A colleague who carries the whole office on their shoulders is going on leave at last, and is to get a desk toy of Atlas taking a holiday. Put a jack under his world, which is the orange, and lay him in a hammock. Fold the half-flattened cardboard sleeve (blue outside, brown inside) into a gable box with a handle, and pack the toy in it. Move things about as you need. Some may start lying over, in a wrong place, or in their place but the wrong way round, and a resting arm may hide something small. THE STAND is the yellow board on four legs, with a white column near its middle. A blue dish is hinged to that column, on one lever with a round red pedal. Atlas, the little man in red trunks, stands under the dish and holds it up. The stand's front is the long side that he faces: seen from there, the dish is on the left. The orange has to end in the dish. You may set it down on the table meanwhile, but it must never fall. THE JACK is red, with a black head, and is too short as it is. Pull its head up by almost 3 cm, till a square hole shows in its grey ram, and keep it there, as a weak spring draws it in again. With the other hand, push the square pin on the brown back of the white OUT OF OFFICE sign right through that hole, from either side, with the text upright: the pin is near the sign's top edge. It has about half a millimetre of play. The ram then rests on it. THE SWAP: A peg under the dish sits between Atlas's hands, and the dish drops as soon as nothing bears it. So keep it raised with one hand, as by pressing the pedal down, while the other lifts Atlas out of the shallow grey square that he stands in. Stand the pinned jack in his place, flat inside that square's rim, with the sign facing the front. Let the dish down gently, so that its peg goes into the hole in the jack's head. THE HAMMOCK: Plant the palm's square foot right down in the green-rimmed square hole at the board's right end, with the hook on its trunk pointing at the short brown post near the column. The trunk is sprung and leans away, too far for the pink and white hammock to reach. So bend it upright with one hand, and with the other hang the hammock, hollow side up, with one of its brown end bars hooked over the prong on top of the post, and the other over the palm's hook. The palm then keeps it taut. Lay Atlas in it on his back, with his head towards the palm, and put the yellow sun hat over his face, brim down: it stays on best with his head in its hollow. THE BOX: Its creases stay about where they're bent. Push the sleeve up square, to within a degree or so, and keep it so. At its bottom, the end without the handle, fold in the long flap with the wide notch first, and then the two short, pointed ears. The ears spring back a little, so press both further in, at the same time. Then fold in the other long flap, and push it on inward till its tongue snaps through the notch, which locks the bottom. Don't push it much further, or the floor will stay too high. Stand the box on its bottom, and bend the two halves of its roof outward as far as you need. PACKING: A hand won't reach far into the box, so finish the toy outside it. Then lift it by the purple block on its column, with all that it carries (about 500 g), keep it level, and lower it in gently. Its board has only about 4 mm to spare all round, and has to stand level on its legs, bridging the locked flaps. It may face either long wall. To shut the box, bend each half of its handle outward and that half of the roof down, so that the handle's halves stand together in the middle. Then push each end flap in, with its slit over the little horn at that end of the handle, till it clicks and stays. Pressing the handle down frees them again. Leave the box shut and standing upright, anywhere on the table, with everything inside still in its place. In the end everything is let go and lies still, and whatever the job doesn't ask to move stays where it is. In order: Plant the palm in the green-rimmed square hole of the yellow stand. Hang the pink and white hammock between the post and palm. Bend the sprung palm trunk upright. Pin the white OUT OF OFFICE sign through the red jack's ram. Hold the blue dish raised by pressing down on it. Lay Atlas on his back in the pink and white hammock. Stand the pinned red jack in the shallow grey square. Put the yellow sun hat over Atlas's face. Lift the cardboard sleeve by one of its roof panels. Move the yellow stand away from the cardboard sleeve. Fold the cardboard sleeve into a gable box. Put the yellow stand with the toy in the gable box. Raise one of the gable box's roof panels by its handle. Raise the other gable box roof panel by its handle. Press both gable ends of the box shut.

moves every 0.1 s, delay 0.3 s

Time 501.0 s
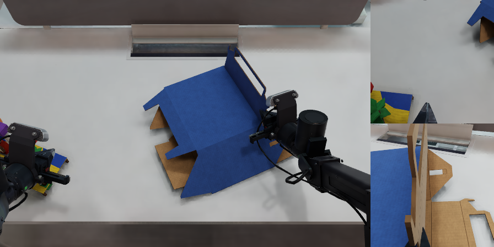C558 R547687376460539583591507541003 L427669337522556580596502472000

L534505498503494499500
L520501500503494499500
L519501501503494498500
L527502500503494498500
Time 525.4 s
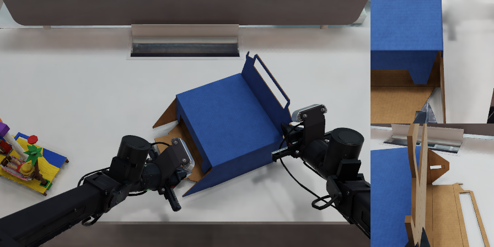C558 R556677360460538584591508540003 L500689331574559534540502408000

R497501499 L504524493
R498501499 L504529502
R497501499 L504533506
R498501498 L503534506
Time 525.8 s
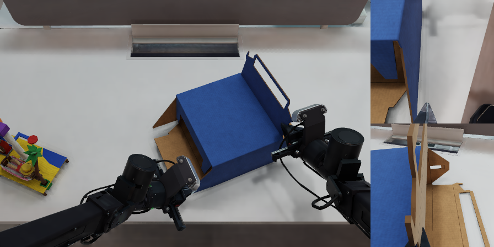C558 R556677360460538584591508540003 L504693322574559532538502408000

R498501499 L502520505
R497501499 L500507502
R497501499 L495501510
R498501499 L490502517
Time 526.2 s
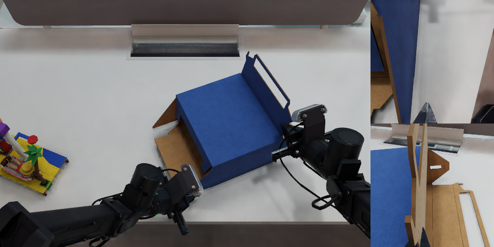C558 R556677360460538584591508540003 L505704324574559532539502408000

R498501499 L489503520
R497501499 L492504518499502501500
R497501498 L495505519
R498501499 L498505520
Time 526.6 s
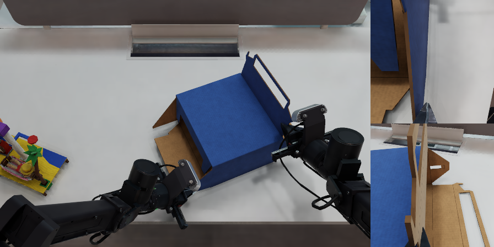C558 R556677360460538584591508540003 L503704330574558534541502409000

R498501499 L502504519
R497501498 L505504519
R497501499 L509504517
R498501499 L512503516
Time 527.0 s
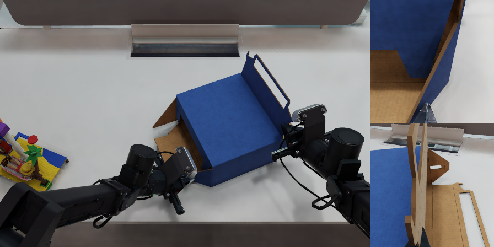C558 R556677360460538584591508540003 L503704337575558533539502408000

R496501498 L508502509
R495501498499497500498 L502502504
R495501498499497500498 L500502501
R495501498499497500498 L500502501
